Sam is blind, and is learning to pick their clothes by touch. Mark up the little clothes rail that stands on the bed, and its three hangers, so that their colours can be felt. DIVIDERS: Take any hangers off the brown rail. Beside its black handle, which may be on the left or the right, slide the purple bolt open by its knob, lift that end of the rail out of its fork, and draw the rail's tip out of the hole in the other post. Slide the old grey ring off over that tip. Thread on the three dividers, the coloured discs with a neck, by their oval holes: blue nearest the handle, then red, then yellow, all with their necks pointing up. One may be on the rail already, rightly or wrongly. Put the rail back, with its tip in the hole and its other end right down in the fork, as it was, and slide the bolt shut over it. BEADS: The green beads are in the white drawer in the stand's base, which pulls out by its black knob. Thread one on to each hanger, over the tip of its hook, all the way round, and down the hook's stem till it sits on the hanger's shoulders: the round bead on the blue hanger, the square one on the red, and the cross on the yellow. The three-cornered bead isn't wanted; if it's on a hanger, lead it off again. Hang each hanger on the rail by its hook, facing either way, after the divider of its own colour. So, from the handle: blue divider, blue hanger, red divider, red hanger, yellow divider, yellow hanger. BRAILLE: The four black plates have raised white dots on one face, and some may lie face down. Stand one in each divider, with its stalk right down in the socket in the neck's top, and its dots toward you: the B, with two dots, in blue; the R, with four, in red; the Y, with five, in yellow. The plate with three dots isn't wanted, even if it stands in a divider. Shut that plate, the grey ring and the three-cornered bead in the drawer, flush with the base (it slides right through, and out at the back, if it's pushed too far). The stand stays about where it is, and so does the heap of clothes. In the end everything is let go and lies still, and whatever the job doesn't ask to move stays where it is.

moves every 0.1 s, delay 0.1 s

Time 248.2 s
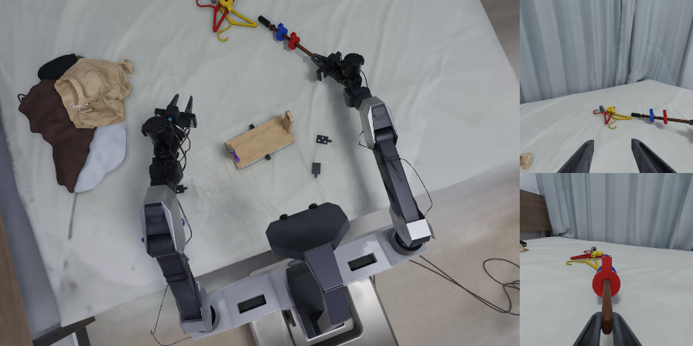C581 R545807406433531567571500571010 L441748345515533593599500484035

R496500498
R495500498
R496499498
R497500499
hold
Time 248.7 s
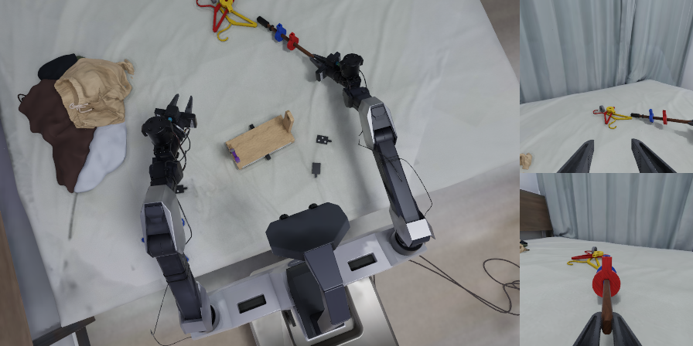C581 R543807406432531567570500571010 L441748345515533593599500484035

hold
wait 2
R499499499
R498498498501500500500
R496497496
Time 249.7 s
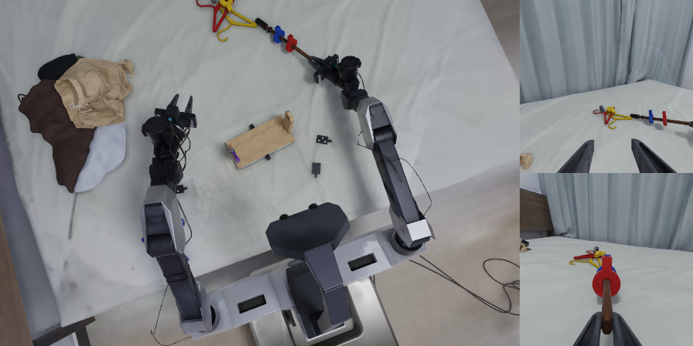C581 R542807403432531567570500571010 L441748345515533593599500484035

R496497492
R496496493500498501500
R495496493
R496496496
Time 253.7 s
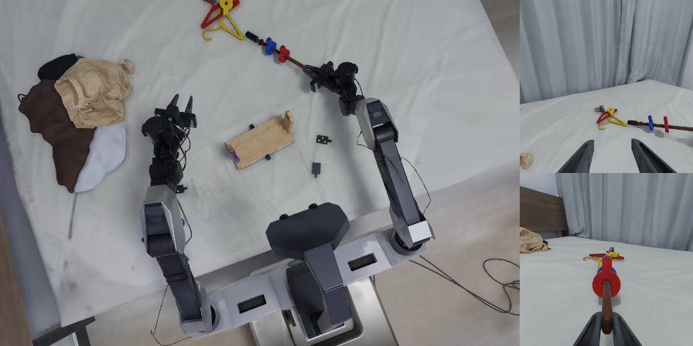C581 R536805394427532560563501577010 L441748345515533593599500484035

R501479502
R495482502501502500491
R489486502
R480493499499503500491
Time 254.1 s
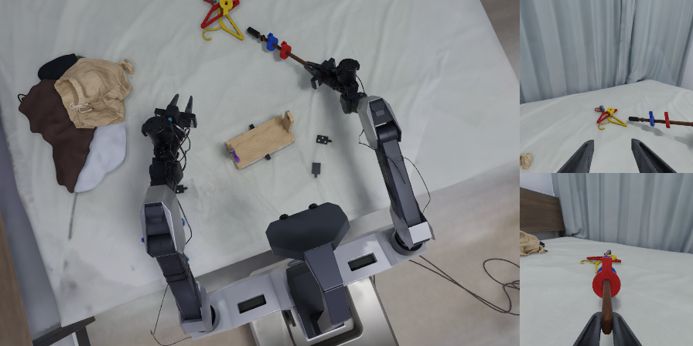C581 R536799395429533562565500576010 L441748345515533593599500484035

R476497498499504500491
R474498498500504500491
R474499498500503500491
R475501499499503500491
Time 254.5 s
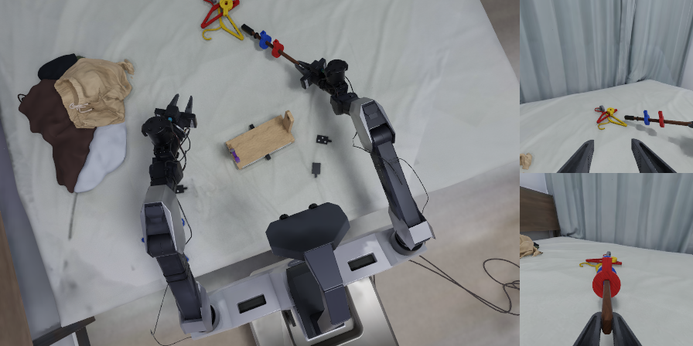C581 R527798394433534566570499572010 L441748345515533593599500484035

R476501499499504500491
R476501500499504500491
R475502499499503500491
R476502500499503500491
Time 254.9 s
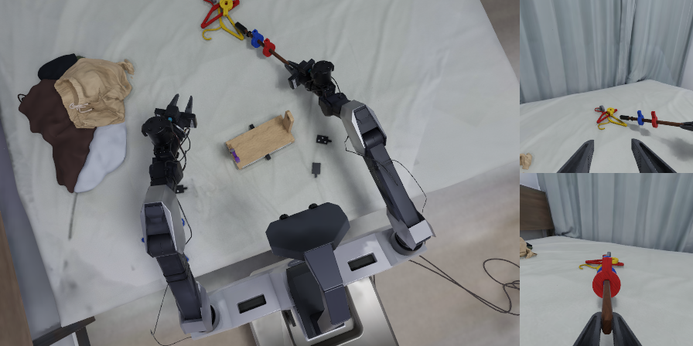C581 R518797395437535569573499568010 L441748345515533593599500484035

R479503500499503500491
R484503500
R490506499
R494509500499502501491
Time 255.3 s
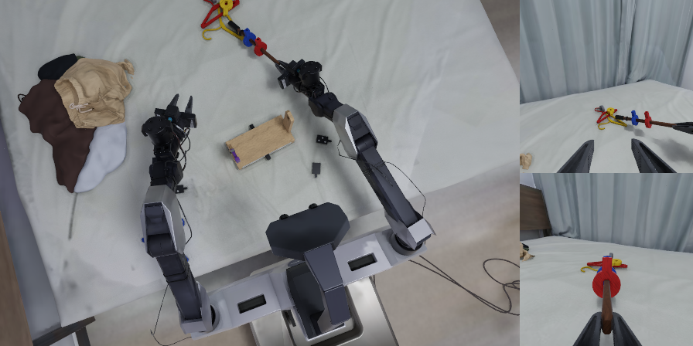C581 R511797395439535570575499566010 L441748345515533593599500484035

R498510501
R499510500
R501510501
R502509502
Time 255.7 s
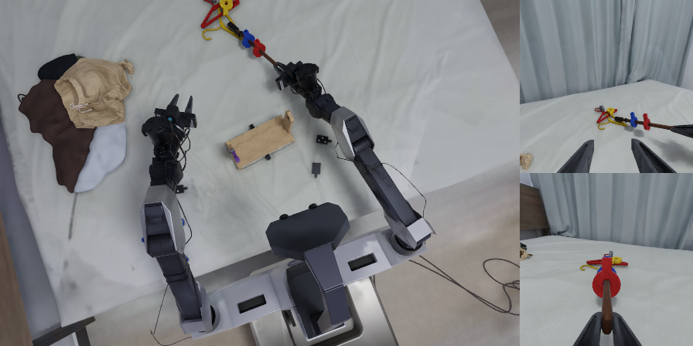C581 R510800395440536571576500565010 L441748345515533593599500484035

R503507502
R503507501
R503507501
R503505501
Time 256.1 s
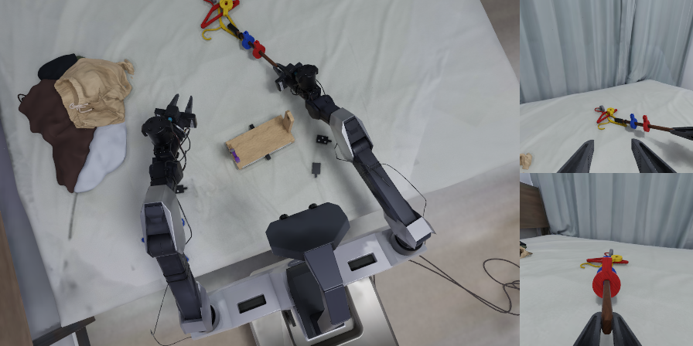C581 R509802395440536571576500565010 L441748345515533593599500484035

R502504501
R502503501
R502503501
R502503501
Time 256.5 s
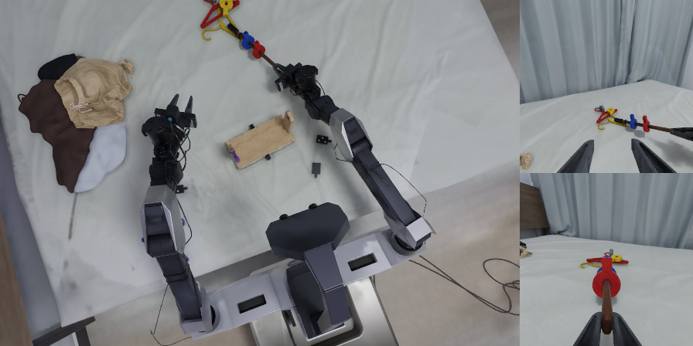C581 R509803395439535571576500565010 L441748345515533593599500484035

R502503501
R502502500
R502502500
hold
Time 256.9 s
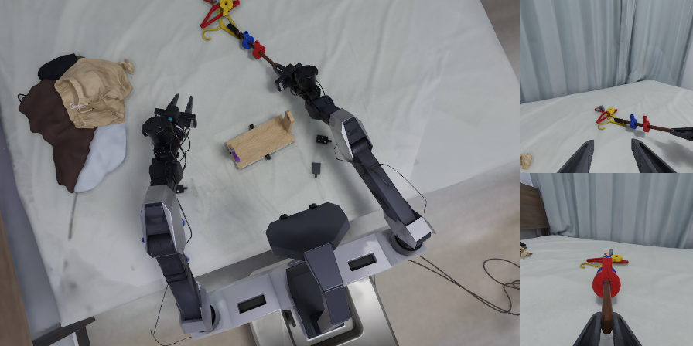C581 R509803395439535571576500565010 L441748345515533593599500484035

hold
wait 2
R502499500501500499491
R502501499
R503502499
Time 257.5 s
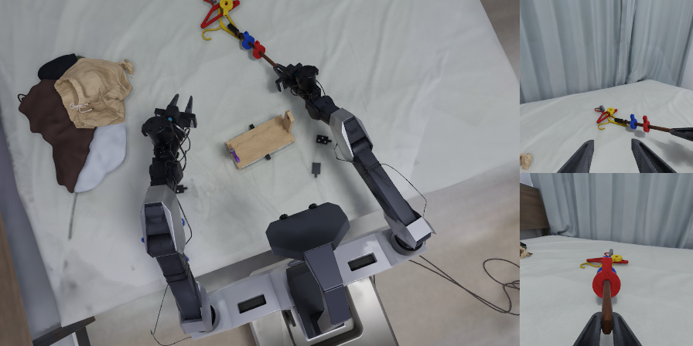C581 R510803395439535571576500565010 L441748345515533593599500484035

R503503498500499499491
R503503497
R504503496
R505503495
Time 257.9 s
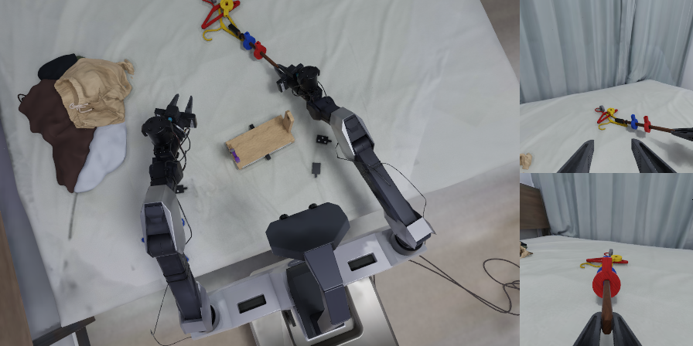C581 R511803394439535571576500565010 L441748345515533593599500484035

R505503494499499499491
R505503494
R505504494500498499491
R505505494
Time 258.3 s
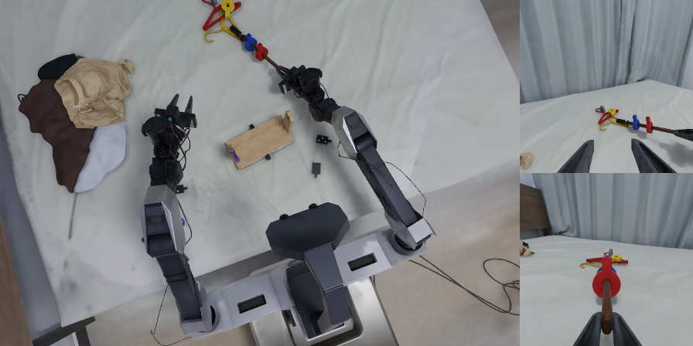C581 R513803393438535571576500566010 L441748345515533593599500484035

R504504495
R503504495
R502504496
R501504497
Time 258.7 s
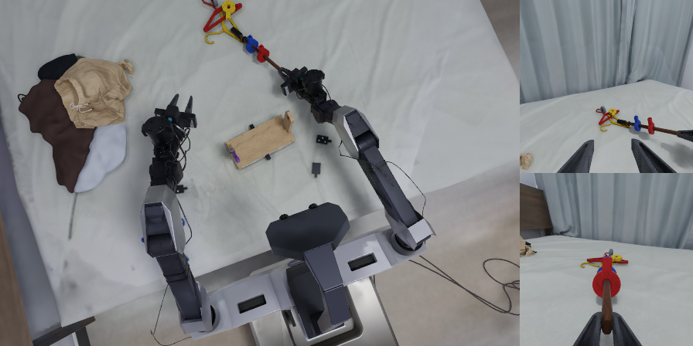C581 R514803391438534570575500566010 L441748345515533593599500484035

R500504498
R500504498
R500504498
R500504498
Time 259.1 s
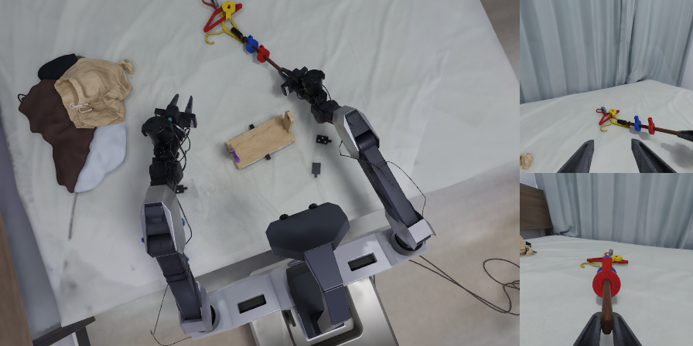C581 R514803391438534570575500566010 L441748345515533593599500484035

R500504498
R500503498
R500502499
hold
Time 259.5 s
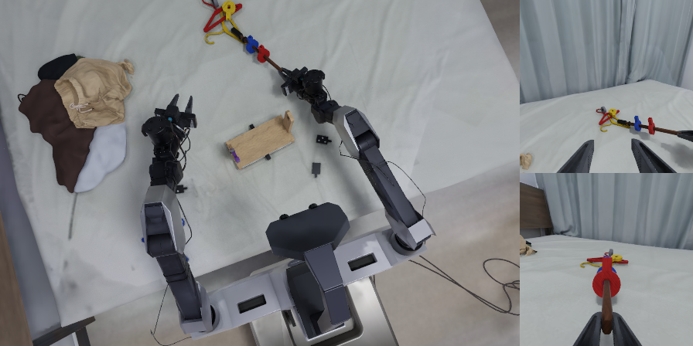C581 R514803391438534570575499566010 L441748345515533593599500484035

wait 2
R501501498
R503501497499499500491
R505501495
R507499495500499500491
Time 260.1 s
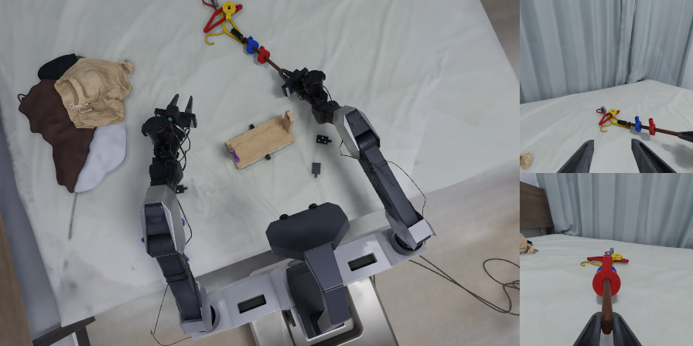C581 R515804390437535570574500567010 L441748345515533593599500484035

R507498495
R508497496500499500491
R508497496
R508497496501499500491
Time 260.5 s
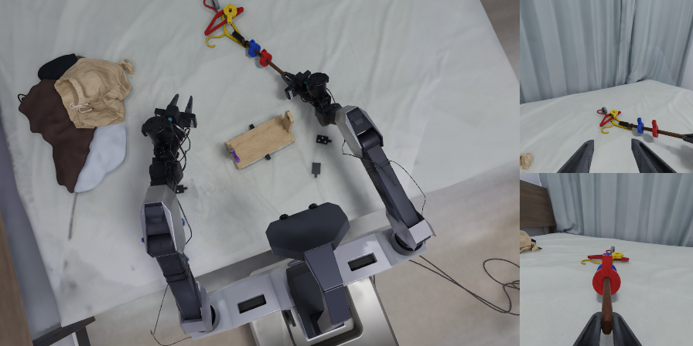C581 R517805387436536568573500568010 L441748345515533593599500484035

R508497496
R508497496501499500491
R505497498
R505497498
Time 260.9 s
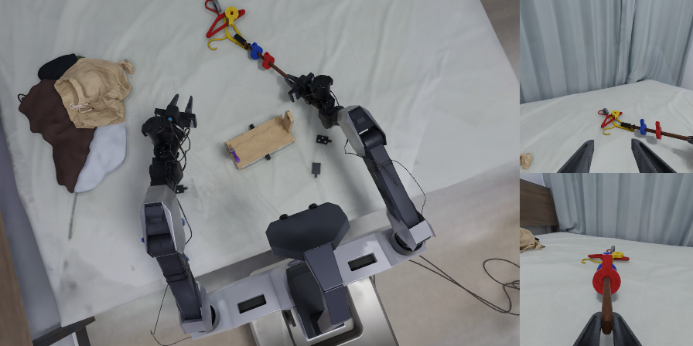C581 R520805385435536567572499569010 L441748345515533593599500484035

R506497498500499501491
R506497499
R505497499
R504497498
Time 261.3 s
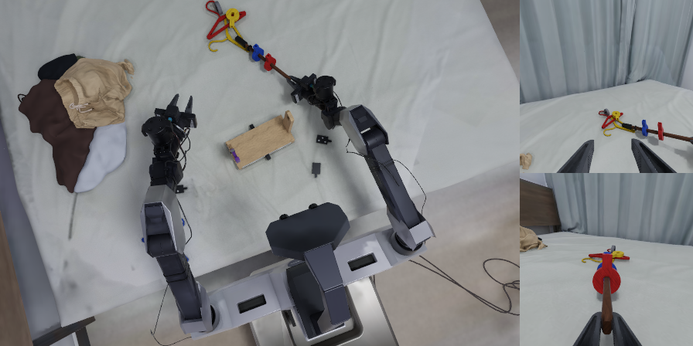C581 R522806384434537566571500571010 L441748345515533593599500484035

R503497500
R502497501
R501497502
R501497502
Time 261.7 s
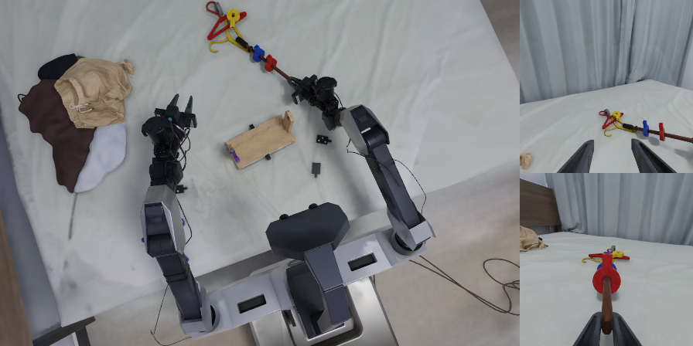C581 R522806383434537566571500571010 L441748345515533593599500484035

R501497502
R501497502
R501497502
R501497502
R501497501
R500497501
R500498501
R500498501
hold
R500501500
R501504499500500499491
R502506498
R502507498
R503509498499499499491
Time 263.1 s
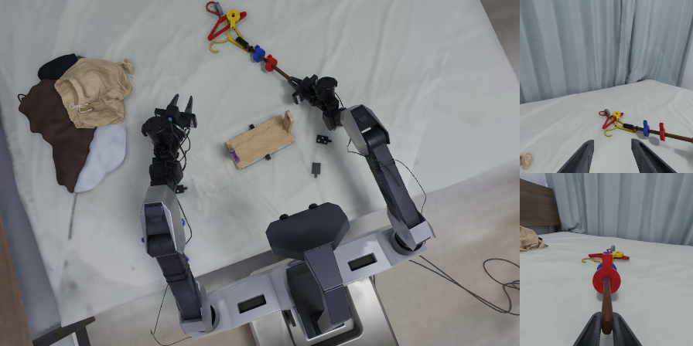C581 R523806383434536566571500571010 L441748345515533593599500484035

R503508498
R506505495498499498491
R507501492497499497491
R509500491496499497491
